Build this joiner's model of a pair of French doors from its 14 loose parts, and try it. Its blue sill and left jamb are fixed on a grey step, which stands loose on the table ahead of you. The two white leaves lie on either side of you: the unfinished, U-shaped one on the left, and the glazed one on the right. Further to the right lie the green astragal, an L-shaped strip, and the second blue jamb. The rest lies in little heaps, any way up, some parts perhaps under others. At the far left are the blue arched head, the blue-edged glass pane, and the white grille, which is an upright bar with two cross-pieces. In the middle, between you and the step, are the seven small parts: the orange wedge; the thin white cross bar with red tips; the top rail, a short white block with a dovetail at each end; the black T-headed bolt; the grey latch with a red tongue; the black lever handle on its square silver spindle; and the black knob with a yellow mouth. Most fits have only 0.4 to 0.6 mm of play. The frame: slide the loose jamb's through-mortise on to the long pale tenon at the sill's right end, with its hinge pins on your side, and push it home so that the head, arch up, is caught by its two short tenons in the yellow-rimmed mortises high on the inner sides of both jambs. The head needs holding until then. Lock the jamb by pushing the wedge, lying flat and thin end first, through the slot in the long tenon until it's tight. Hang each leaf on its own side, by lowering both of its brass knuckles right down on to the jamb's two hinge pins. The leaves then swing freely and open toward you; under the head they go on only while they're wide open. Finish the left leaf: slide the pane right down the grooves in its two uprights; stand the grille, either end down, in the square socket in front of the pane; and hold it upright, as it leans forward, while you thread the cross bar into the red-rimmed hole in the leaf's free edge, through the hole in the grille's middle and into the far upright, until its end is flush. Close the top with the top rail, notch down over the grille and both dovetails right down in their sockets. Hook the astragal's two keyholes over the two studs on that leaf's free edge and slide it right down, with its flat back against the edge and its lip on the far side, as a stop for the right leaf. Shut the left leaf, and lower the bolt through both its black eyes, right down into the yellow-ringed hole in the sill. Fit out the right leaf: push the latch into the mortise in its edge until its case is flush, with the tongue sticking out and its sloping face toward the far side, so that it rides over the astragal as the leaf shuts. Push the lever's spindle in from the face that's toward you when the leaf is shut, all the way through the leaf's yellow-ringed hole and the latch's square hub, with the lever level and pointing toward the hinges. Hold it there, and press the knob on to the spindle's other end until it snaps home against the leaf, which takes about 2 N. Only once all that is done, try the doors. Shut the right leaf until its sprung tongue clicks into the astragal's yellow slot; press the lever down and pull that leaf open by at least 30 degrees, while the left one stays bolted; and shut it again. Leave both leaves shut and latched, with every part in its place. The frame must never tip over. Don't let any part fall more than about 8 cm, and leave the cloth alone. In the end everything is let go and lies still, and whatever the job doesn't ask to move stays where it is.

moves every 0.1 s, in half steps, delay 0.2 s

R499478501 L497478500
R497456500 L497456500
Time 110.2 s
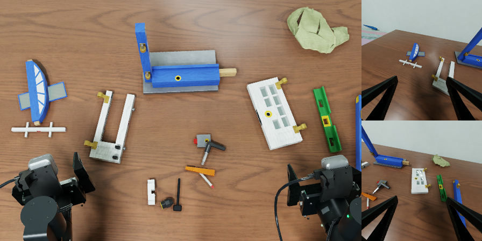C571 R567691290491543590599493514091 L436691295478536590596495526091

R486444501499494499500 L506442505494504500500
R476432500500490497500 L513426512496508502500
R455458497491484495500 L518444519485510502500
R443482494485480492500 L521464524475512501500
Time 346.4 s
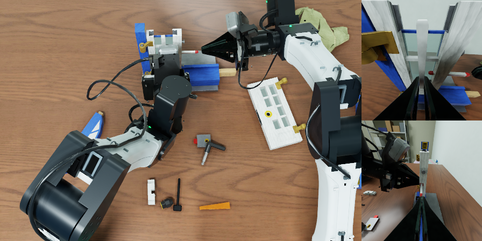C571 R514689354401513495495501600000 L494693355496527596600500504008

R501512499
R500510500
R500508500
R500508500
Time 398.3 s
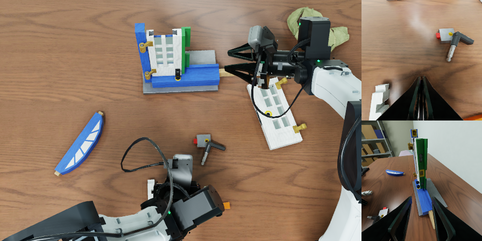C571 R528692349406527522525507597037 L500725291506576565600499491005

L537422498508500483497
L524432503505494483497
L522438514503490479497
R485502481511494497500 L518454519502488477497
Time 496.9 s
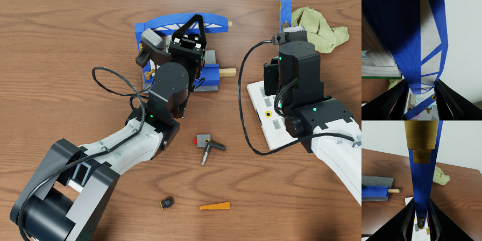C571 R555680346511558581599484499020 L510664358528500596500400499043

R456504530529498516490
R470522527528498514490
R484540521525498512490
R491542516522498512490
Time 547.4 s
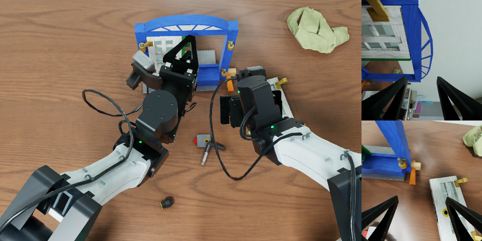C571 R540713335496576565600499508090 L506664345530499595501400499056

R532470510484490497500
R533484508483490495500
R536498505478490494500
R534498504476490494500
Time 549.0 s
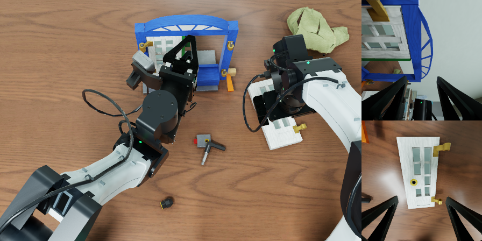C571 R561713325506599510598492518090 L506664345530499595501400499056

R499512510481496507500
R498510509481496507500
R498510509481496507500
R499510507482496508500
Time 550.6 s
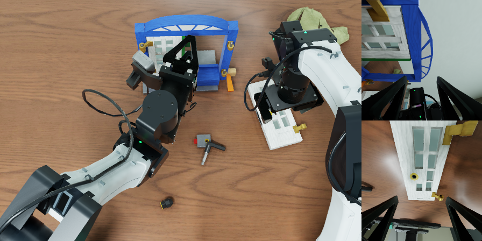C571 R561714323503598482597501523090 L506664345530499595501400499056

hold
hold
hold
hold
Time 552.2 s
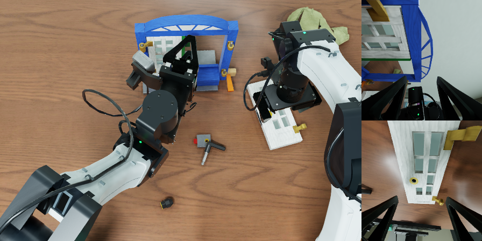C571 R561716325503599483597501523090 L506664345530499595501400499056

R501508490
R501504496
hold
hold
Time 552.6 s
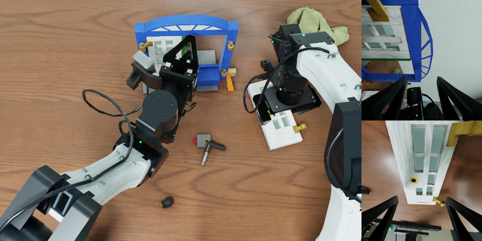C571 R561718323503598482597502523090 L506664345530499595501400499056

R501506499
R500508497
R500512497
R501514499
R501516499
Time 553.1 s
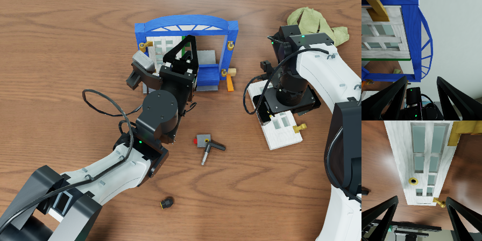C571 R561719323503598482597502523090 L506664345530499595501400499056

R500518497
R500518497
R500516497
R500516497
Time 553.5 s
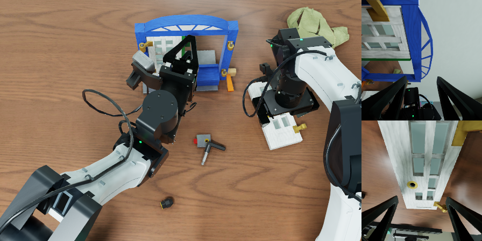C571 R561721323503598482597501523090 L506664345530499595501400499056

R501516499
R501516499
R501516499
R500514497
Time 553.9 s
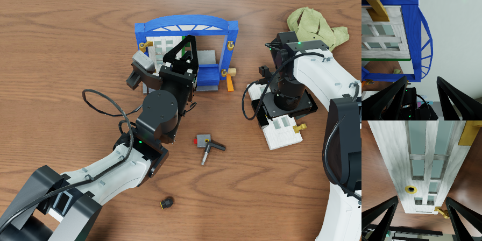C571 R561724323503598482597502523090 L506664345530499595501400499056

R501510499
R501506499
hold
hold
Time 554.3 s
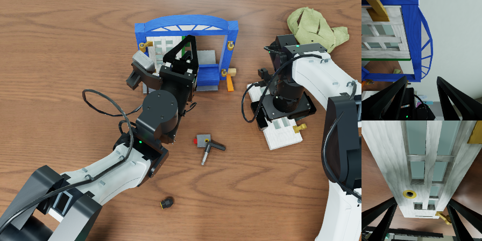C571 R561727323503598482597502523090 L506664345530499595501400499056

hold
hold
R500500500501500499460
R500500500501500499460
R498478511506500500460
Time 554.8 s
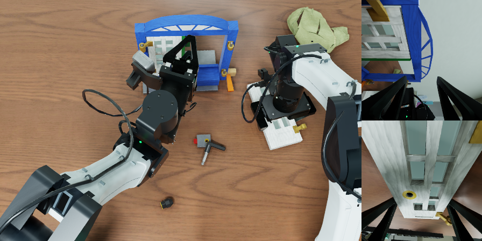C571 R561727323503598482597501523086 L506664345530499595501400499056

R495456523507500501460
R493440523509500502460
R491426527513500504490
R489428512517498508490
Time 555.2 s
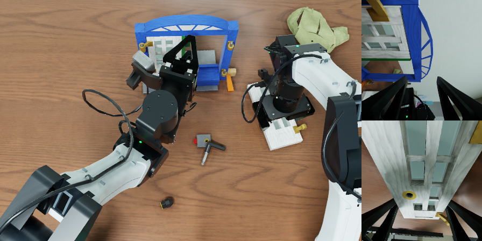C571 R562726322503598481597502523082 L506664345530499595501400499056

R487426494519498512490
R479416478526496519490
R473416473531496525490
R466410466534494531490
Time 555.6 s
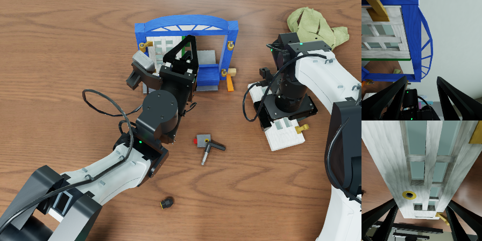C571 R561721320501598482597503524082 L506664345530499595501400499056

R461406462537492534490
R456404460540490539490
R453404460542490540490
R453414474542486540490
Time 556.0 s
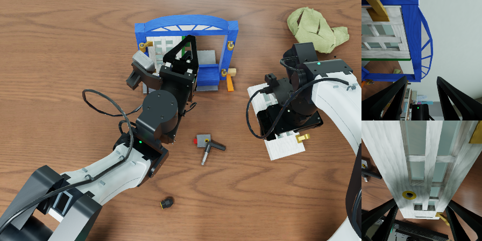C571 R557711312488599495596513526082 L506664345530499595501400499056

R454424488542482540490
R455438505543478539490
R455446514543474539490
R456446519543472539490
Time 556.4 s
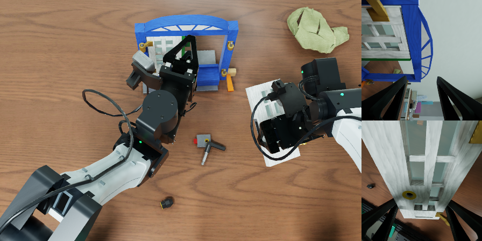C571 R552702307471595514591523535082 L506664345530499595501400499056

R456444519543472539490
R454440518544470537490
R453438516546470539490
R453440516546468539490
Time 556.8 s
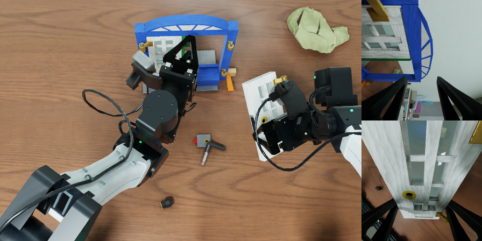C571 R548699311454585527582530548082 L506664345530499595501400499056

R453442514543468539490
R451450512540468539490
R451456512537470539490
R441464514533466538490
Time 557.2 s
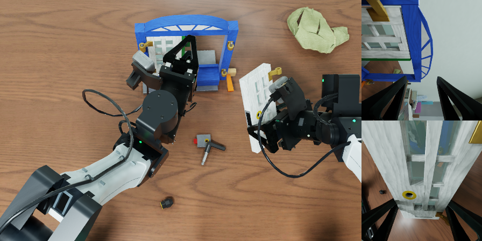C571 R544695314438569536571530563082 L506664345530499595501400499056

R433470515532464537490
R429462530534466531490
R430452539535466527490
R443454530524474521490
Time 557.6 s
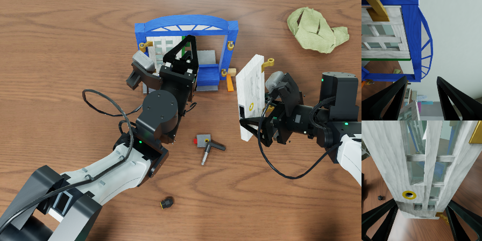C571 R538694321424551540558526577082 L506664345530499595501400499056

R451456531522476520490
R450452541526478519490
R447454544528476517490
R447458538525476517490
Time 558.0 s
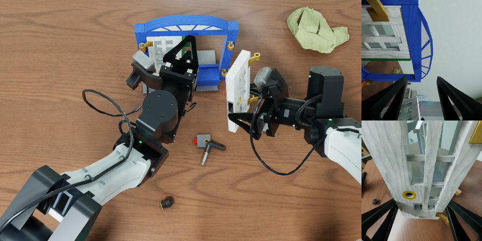C571 R531695325417541538548520585082 L506664345530499595501400499056

R454458533523478516490
R458458532523480516490
R460456529523480516490
R463456526522482514490
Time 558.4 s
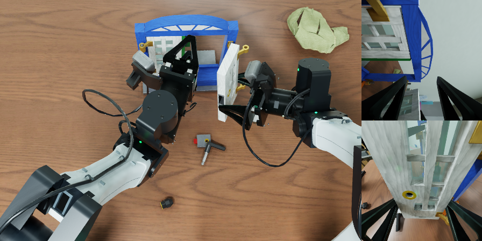C571 R526696331412533535541513590082 L506664345530499595501400499056

R468456517516484512490
R471456517515484511490
R471456520518486510490
R471456523519486512490
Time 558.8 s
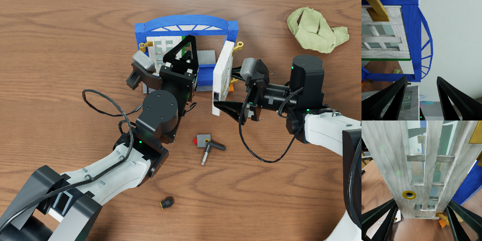C571 R523696334409527533536509593082 L506664345530499595501400499056

R474458514513486509490
R474460514512486508490
R472458516515486508490
R474458517515488508490
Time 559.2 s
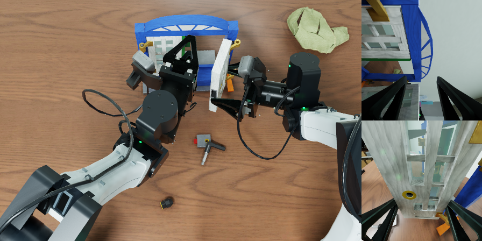C571 R522696336408523531534506594082 L506664345530499595501400499056

R478458512513490506490
R481456509510490507490
R481456509510490507490
R482456508512490505490
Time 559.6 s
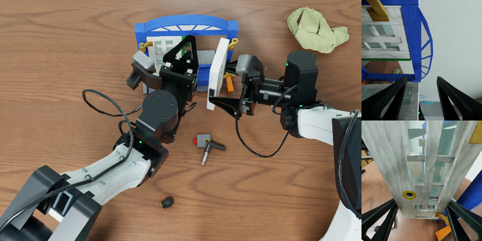C571 R520697337407522530532505595082 L506664345530499595501400499056

R482458508512492505490
R486464506510494504490
R493476502506496503490
R497482500
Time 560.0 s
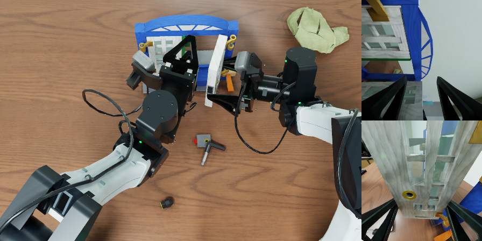C571 R519694338406520528529503596082 L506664345530499595501400499056

R499486501
R500488503
R500490503
R500492500
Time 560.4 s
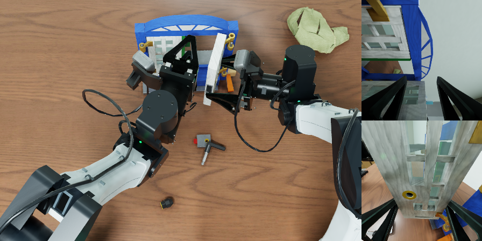C571 R518693338406519527528502596082 L506664345530499595501400499056

R500492500
R500492500
R500494500
hold
hold
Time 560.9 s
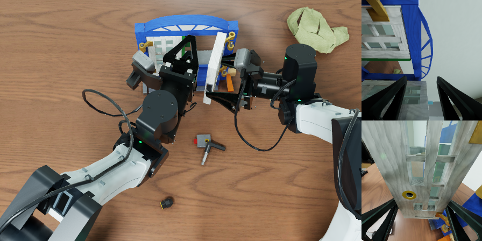C571 R518692338406518527528501596082 L506664345530499595501400499056

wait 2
R503506503
R506510505
R507514507503502500490
R508520510
R506524508
R505532507
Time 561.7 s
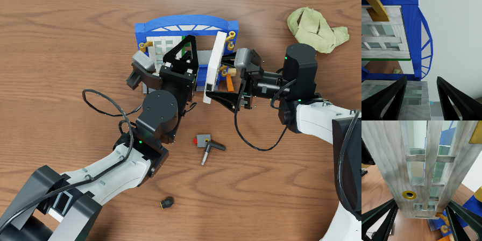C571 R518691339405518527528499596082 L506664345530499595501400499056

R505532507
R504534504
R504534504
R504532504
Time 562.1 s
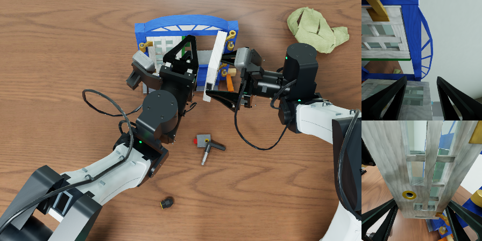C571 R518690339405517528528498596082 L506664345530499595501400499056

R504534504
R504528504
R503514503
R503502503
R503498503
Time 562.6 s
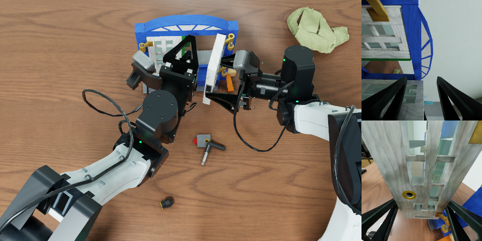C571 R518694339405518527528500596082 L506664345530499595501400499056

R503500503
R503500503
hold
hold
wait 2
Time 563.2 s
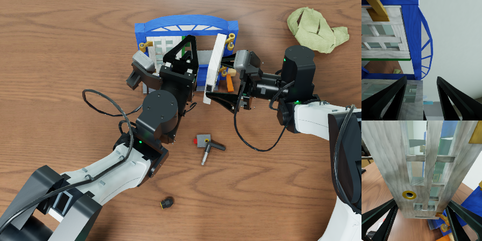C571 R518694339406518528528500596082 L506664345530499595501400499056

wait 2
R503506500
R503510500
R504514498
R503514497
R501510496
R500506494
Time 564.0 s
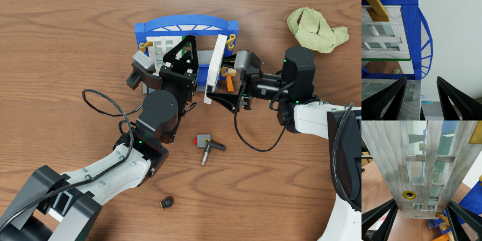C571 R519696340406518528529499596082 L506664345530499595501400499056

R500504494
R500504494
R500504494
R500504494
R500504494
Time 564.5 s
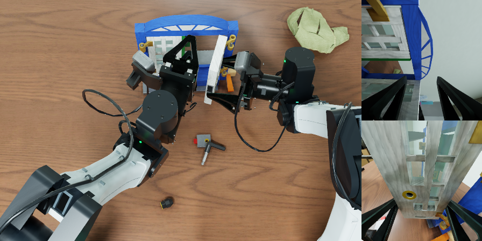C571 R519696340406518528528499596082 L506664345530499595501400499056

R501504496
R501504496
R500504497
R500504497
R500504497
R500504497
R500504497
R500504497
R500504497
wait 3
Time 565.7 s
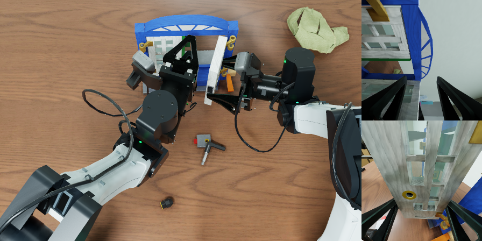C571 R519697339406518528528500596082 L506664345530499595501400499056

hold
R500502500
R500504500
R500508500
R500510500
R500510500
R500508500499500501490
R500506500
R500506500
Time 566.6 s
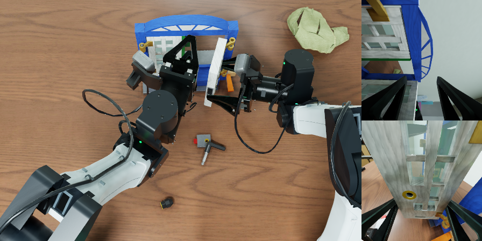C571 R519698339405518527528500596082 L506664345530499595501400499056

hold
hold
hold
hold
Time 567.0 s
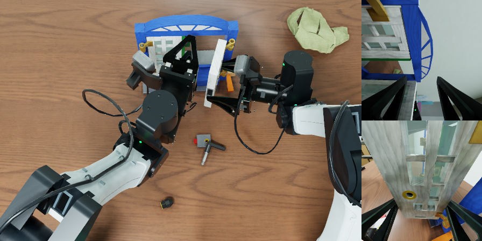C571 R519699339405518527528500596082 L506664345530499595501400499056

R499502501
R499506501500500500490
R499508501
R499508501
R499506501
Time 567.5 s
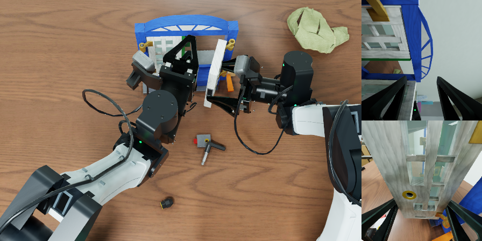C571 R519700339405518527528500596082 L506664345530499595501400499056

R500506503
R499504501
R500500500
hold
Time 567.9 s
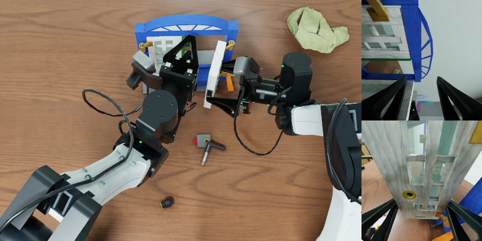C571 R519701339405518527528500596082 L506664345530499595501400499056

hold
R500500500501500499514
R500500500501500499510
R500500500501500499509
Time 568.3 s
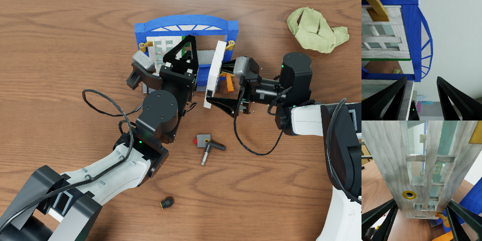C571 R519701339405518527528500596082 L506664345530499595501400499056

hold
hold
hold
R517492496
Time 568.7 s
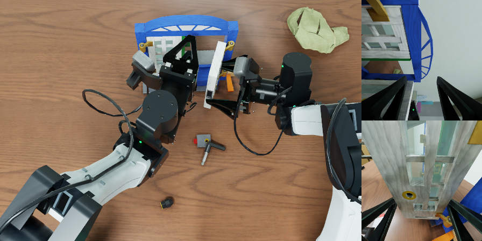C571 R519701339405518527528500596090 L506664345530499595501400499056

R531486493503502500500
R528480493
R529476491507500501500
R526478489
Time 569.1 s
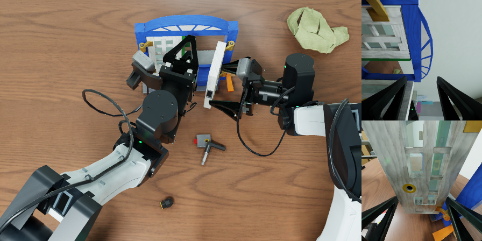C571 R522702339406519528529502596090 L506664345530499595501400499056

R528482487
R524480489
R517480491
R515478492
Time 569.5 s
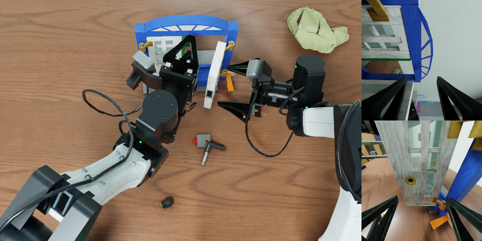C571 R526702338406519529529502596090 L506664345530499595501400499056

R517480491
R517480491
R517478491
R511478494
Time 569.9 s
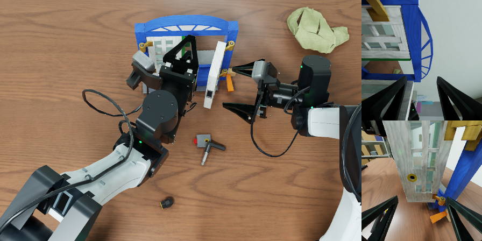C571 R529702337406518528529502596090 L506664345530499595501400499056

R507480495
R503482497
R500482497
R501484499
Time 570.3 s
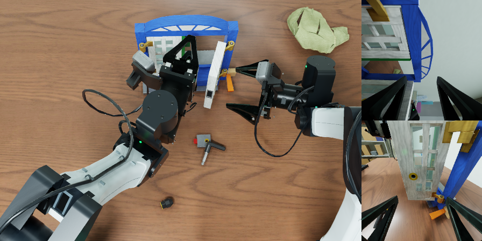C571 R531701336406518528529501596090 L506664345530499595501400499056

R501484499
R501486499
R501492499
hold
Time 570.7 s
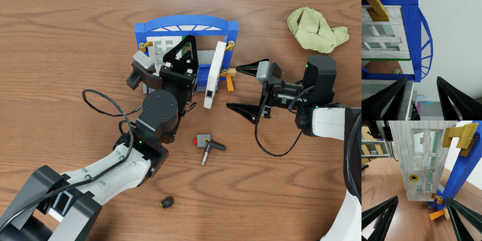C571 R531700336406518528528499596090 L506664345530499595501400499056

hold
hold
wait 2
R491504489495500493460 L496498496499498504500
R482508481495500487460 L493496493498498509500
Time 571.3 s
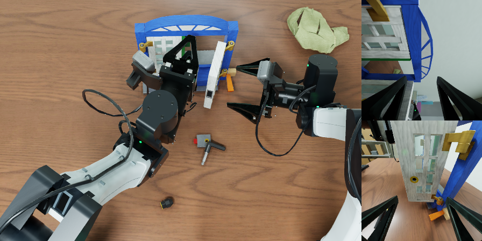C571 R531699336406517528528499596090 L506664345530499595501400499056

R482506478502502480468 L489492488498496514500
R485508481506504476487 L484476482502494515500
R486514479504506471493 L482466481504492517500
R488518481504508469500 L483468480502492518500
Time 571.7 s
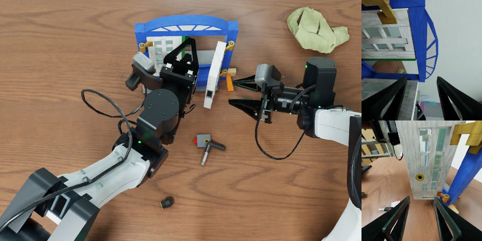C571 R530700332407524527529505596042 L506666345529504595506400503056

R489520479504508469500 L486456482504492517500
R492522479503510467500 L488440486508490515500
R493524478501510466500 L487438485509490514500
R493524478500510465500 L484438485508490515500
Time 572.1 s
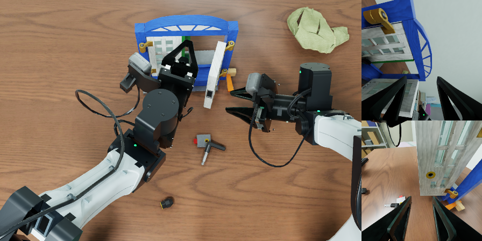C571 R528701326411536528531503595038 L504664342526510596516401505056

R495524476497512465500 L478450483505490518500
R496524478496512466500 L474454481505490521500
R498524482496512469500 L458476481503488524500
R499522486497510470500 L444498482497488527500
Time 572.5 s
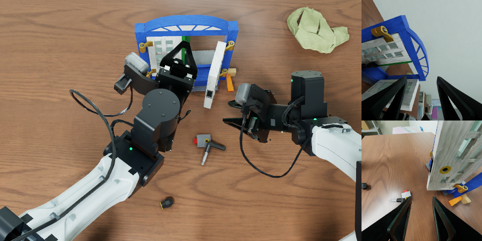C571 R527704320420552530536500593038 L501661339521514597528404508056

R499522486497510473500 L433518482493488529500
R499520483497510473500 L422536476490490534500
R499522480494512473500 L412542475489490539500
R499518486496510478500 L429528477493492531500
